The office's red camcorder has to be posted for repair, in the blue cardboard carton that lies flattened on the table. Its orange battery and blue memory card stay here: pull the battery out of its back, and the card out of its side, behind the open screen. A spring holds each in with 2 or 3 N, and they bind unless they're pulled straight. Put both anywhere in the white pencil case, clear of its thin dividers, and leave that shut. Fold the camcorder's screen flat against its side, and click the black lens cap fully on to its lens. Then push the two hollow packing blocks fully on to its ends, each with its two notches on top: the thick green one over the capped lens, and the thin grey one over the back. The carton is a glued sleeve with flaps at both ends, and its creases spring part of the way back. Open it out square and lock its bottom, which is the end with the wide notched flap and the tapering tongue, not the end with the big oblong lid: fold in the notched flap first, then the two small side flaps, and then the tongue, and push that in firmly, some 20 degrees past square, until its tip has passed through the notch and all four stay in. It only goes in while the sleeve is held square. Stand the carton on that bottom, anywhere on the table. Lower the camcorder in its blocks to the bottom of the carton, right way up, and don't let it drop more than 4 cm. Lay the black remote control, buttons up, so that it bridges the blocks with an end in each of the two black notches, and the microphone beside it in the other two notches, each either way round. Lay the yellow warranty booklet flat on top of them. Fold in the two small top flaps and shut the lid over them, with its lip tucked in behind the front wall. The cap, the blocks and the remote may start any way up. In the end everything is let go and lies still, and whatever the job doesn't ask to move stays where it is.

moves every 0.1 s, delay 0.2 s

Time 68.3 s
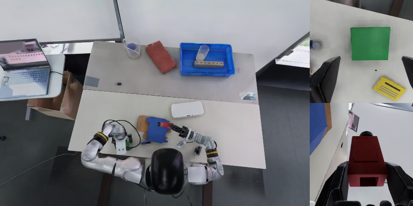C571 R520743296410503543490401487040e577735238 L455758271501598479401498487073e431694252

L504508498522502503500
L504508498522502503500
L504510497521501503500
L503511497521501503500
L504517500516501501500
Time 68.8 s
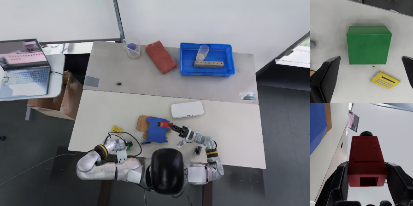C571 R520743296410503543490401487040e577735238 L456761269497599510401498486073e431687244

L503521504511501500500
L502525507505501500500
L497526506
L497517503
L496508499
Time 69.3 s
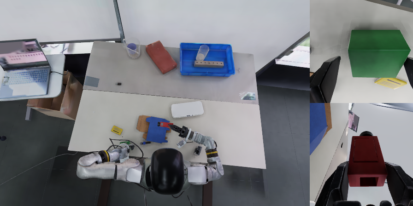C571 R520743296410503543490401487040e577735238 L457770271498597525401501487073e430690245

L498502497499500501460
L500502496499500500460
L501501496499500500460
L501501496499500500460
L501501496499501500460
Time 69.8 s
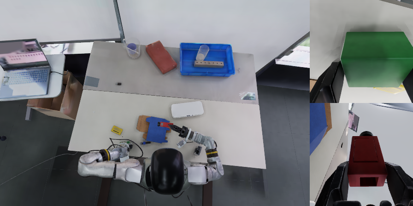C571 R520743296410503543490401487040e577735238 L456772272496597525401500486058e429694246

L501501496499501500460
L501488510499502500490
L501475525499502499490
L499477539500503499490
L498489541500504499490
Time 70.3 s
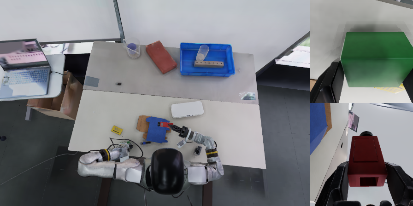C571 R520743296410503543491401487040e577735238 L456768275496597525401499489058e430694247

L497497539500505500490
L495497543501504501490
L495496546502504500490
L494495545502503500490
L494494545502503500490
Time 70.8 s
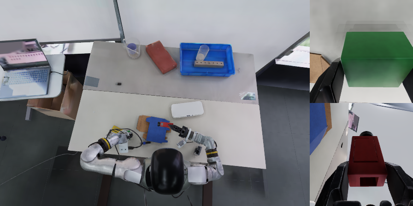C571 R520743296410503543491401487040e577735238 L457767290499597523400499497058e431697254

L495493544502503500490
L495493541503503500490e509513521
L494493535504502500490e508510516
L495495529504500500490
L497498524504500500490
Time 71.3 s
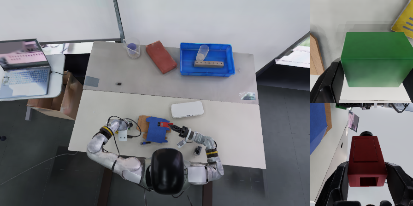C571 R520743296410503543491401487040e577735238 L456768304500598521400499504058e435702263

L499499521504500499490
L499497518505500499490
L500497515505499499490
L501498514504499499490
L502500513504499499490
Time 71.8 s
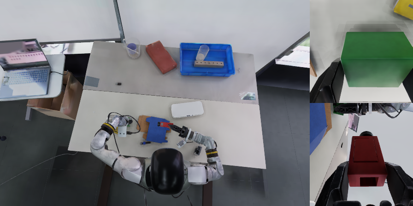C571 R520743296410503543491401487040e577735238 L455771309500598521400498506058e437705267

L500501512504499499490
L500502510504499500490
L500501509503499500490
L500501506
L500500504501499500520
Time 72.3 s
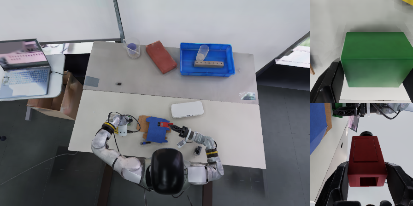C571 R520743296410503543491401487040e577735238 L456772311501597524400500506058e438706268

L500500503501499500520
L501499503501499500517
L500496506
L500496506
L501496505
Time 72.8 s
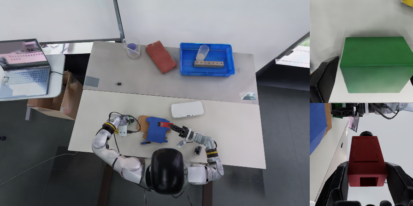C571 R520743296410503543491401487040e577735238 L455773311500597523400499506076e438707268

L501497504
L501497503
L501498502
L500498502
L500499502
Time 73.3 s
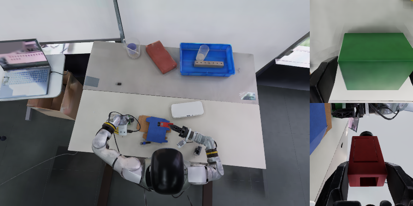C571 R520743296410503543491401487040e577735238 L455772312500597525400499505076e438706268

L500499501
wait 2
L500480500500498500500
L501460500500496500500
L504463498501489501500
L508479496501483501500
L508492497502478501500
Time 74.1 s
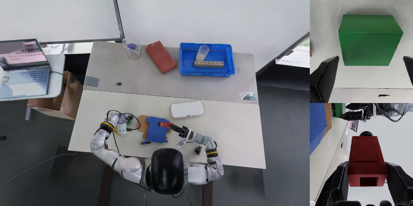C571 R520743296410503543491401487040e577735238 L454762313497596527400497499076e437703267

L506495498502477501500
L505496498503476501500
L505497499503476502500
L505498499503477502500
L505498499502477502500
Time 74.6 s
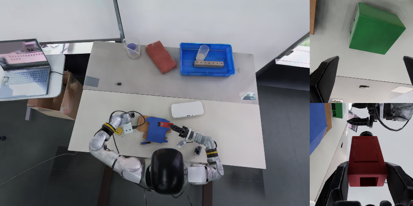C571 R520743296410503543491401487040e577735238 L456759312484595528406494466076e437703267

L503498498503476502500
L504499498503476502500
L503499498503476502500
L503499499503477503500
L502499499504477503500
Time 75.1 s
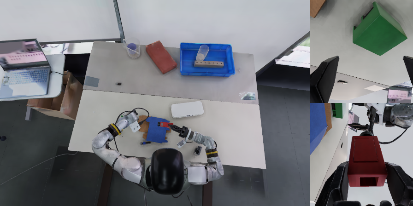C571 R520743296410503543491401487040e577735238 L459758312472593524423493436076e439706269

L502500499504477503500e511501513
L502500499504476503500e513496515
L502501498503476504500
L502505495501476504500
L500504496502476504500
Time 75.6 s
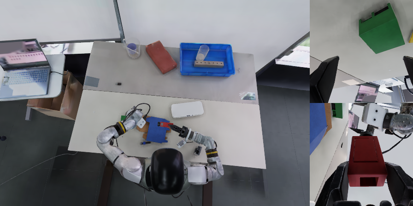C571 R520743296410503543491401487040e577735238 L461757312461590519449496414076e444707275

L500504496502476504495
L499505495502476504495
L499504496502476504500
L499503496502475504500
L499502497501483503500
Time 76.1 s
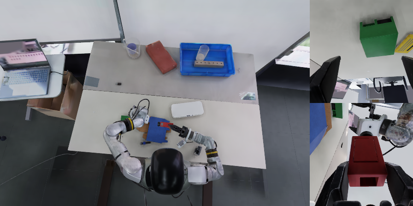C571 R520743296410503543491401487040e577735238 L462758312453588507481498402072e452704281

L497501498501491502500
L497500500
hold
hold
hold
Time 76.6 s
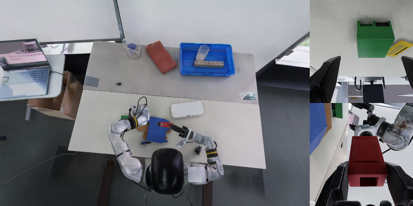C571 R520743296410503543491401487040e577735238 L462758311450587501496499400072e456704283

hold
L494510497500501501500
L488520493500502500500
L485526494
L486525498
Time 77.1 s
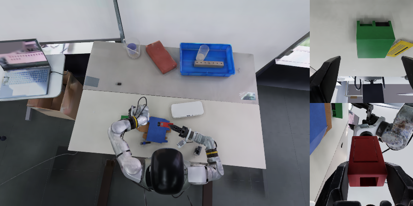C571 R520743296410503543491401487040e577735238 L460761310449586500496498400072e456705283

L488523502e499507498
L487523502e500507498
L491517497
L495510498
L499504498499500500460
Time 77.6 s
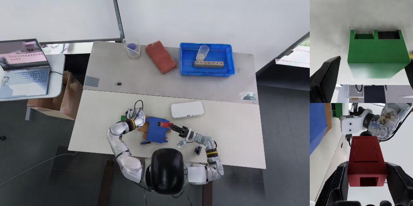C571 R520743296410503543491401487040e577735238 L454771310450587502495500400072e454709281

L499503497499500500460
L499503497499500500460
L499503497499500500460
L499503497499500500460
L499502497499500500460
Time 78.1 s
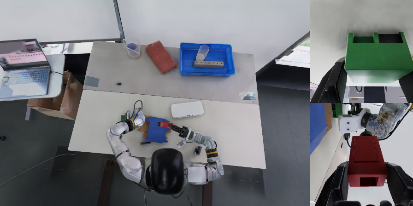C571 R520743296410503543491401487040e577735238 L454771310450587502495500400051e453709281

L504486497499501496490
L508470496499501491490
L519470496500503483490
L526479498501503478490
L530487498501504476490
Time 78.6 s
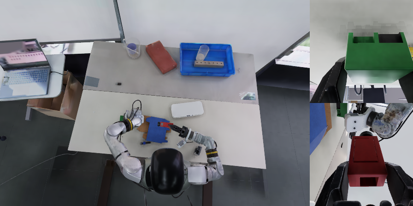C571 R520743296410503543491401487040e577735238 L455765309457590501495499400051e450706279

L530488499501504475490e487490489
L530488499502504475490e487491488
L530488498501504475490
L531487500502504475490
L530486499502504475490
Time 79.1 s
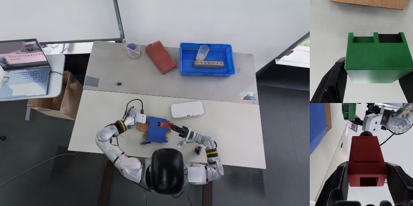C571 R520743296410503543491401487040e577735238 L464761306490599501492500400051e442702274

L529485500502504474490
L529484500502504474490
L530484500502504474490
L529483501503503475490
L528483500503503475490
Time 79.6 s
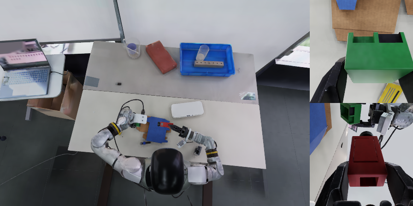C571 R520743296410503543491401487040e577735238 L474758303525597499489502401051e438702268

L528482501503503474490
L528482500503503474490
L527481500503503474490
L526480500503503474490
L526480501503503474490
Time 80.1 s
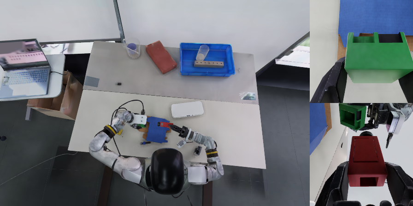C571 R520743296410503543491401487040e577735238 L485755301556583497487505401051e436705265

L519484502503502482490
L518484502503502484490
L516485501502502485490
L517485500502502484490
L512487502502501488490e501511498
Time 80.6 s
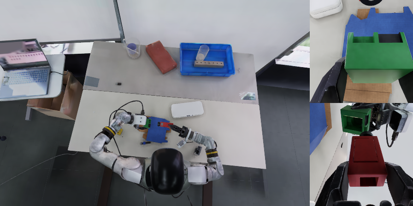C571 R520743296410503543491401487040e577735238 L492752300576565495486508401051e435709263

L510488502502501489490e501510498
L509487502503501490490
L509487502503502490490
L511487500502502489490
L511488500502502489490
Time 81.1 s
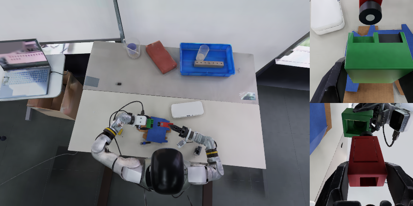C571 R520743296410503543491401487040e577735238 L496750299584554494487510401051e436713263

L508489500502501491490
L506490501502501494490
L503490502502500496490
L503491502502500497490
L502491502502500497490
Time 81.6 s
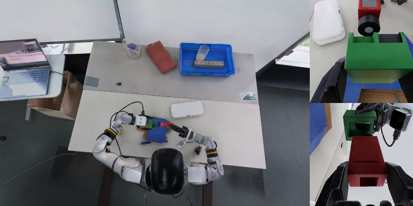C571 R520743296410503543491401487040e577735238 L498749298588547493486511402051e437715263

L502492501501501497490
L502494501
L501497500
L501498501
L501498501
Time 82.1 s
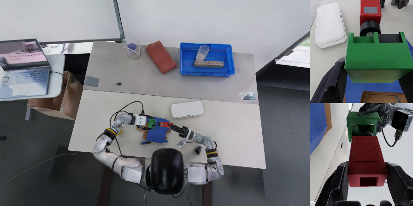C571 R520743296410503543491401487040e577735238 L499747299589545493486512402051e437715263

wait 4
L504499500500500498490
L508499500500500497490
L510498500500500496490
L507499500
L507499500
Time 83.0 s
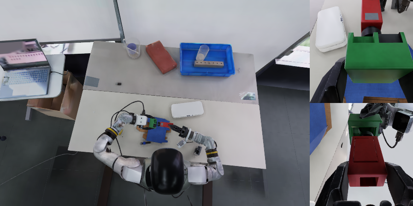C571 R520743296410503543491401487040e577735238 L501746299590542493486513402051e437716264

L508500499
L509500498
L508501498
L505501498
L502502498
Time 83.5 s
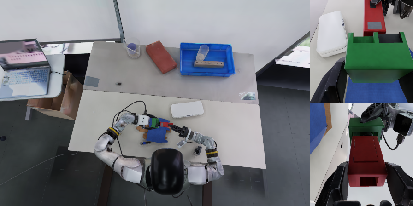C571 R520743296410503543491401487040e577735238 L504746299591541493487513402051e438717264

L501502499
L500502499
L500502499
L500502499
hold
hold
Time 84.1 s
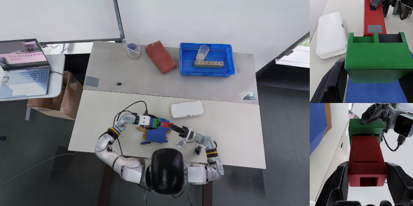C571 R520743296410503543491401487040e577735238 L505746299591541493487513402051e438717265

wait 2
L504500499500501499490
L508500498
L510499498
L510499498
L510499498
L509499498
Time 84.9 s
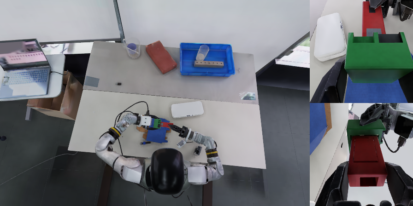C571 R520743296410503543491401487040e577735238 L507746298591541492486513402051e439717265

L509499499
L509499499
L507500499
L506499498
L505498497
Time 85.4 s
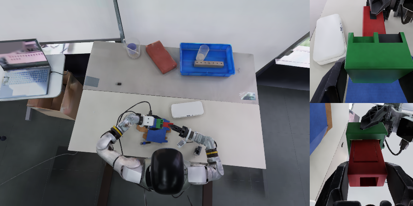C571 R520744297410504544490401487040e577735238 L510746298591542493487512402051e440717266

R499498499 L505498497
R499498499 L505498497
R499498500 L504498497
R499498500 L504497497
R499498500 L503498498
